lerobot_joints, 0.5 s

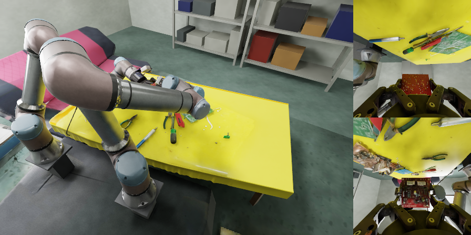R joints 54 -98 128 -79 -25 -133, 446 -140 239, 31 90 -31, -95 33 0, 87. L joints 56 -59 110 -181 -157 48, 442 -152 204, -31 -91 -29, 95 -32 -1, 83. Camera -277 -577 823, 67 28 -69, 38 -92 0
{"right_j1.pos": 54.2, "right_j2.pos": -98.4, "right_j3.pos": 128.2, "right_j4.pos": -78.6, "right_j5.pos": -25.0, "right_j6.pos": -133.3, "right_grip.pos": 100, "left_j1.pos": 56.1, "left_j2.pos": -58.5, "left_j3.pos": 110.2, "left_j4.pos": -181.4, "left_j5.pos": -157.1, "left_j6.pos": 48.2, "left_grip.pos": 95}

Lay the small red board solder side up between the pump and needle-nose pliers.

{"right_j1.pos": 49.5, "right_j2.pos": -106.0, "right_j3.pos": 121.9, "right_j4.pos": -71.3, "right_j5.pos": -31.2, "right_j6.pos": -126.8, "right_grip.pos": 100, "left_j1.pos": 56.1, "left_j2.pos": -58.5, "left_j3.pos": 110.2, "left_j4.pos": -181.4, "left_j5.pos": -157.1, "left_j6.pos": 48.3, "left_grip.pos": 49}
